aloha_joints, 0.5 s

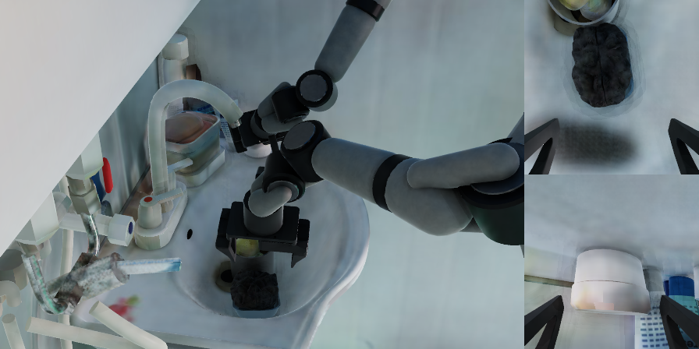R joints -82 14 -115 -72 -15 41 -62, 508 -222 167, 29 -66 -70, 87 49 -10, 77. L joints -49 51 -61 -110 1 42 -57, 436 139 162, 4 -22 -98, -100 -5 -3, 88. Camera 312 909 830, 14 -82 -55, -99 -16 0
[-0.848, 0.891, -1.062, -1.923, 0.014, 0.734, -1.000, 0.98, -1.426, 0.242, -2.014, -1.265, -0.267, 0.708, -1.091, 0.86]

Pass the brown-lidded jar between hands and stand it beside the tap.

[-0.841, 0.951, -1.034, -1.947, 0.052, 0.658, -0.997, 0.88, -1.423, 0.243, -2.013, -1.264, -0.271, 0.709, -1.092, 0.55]
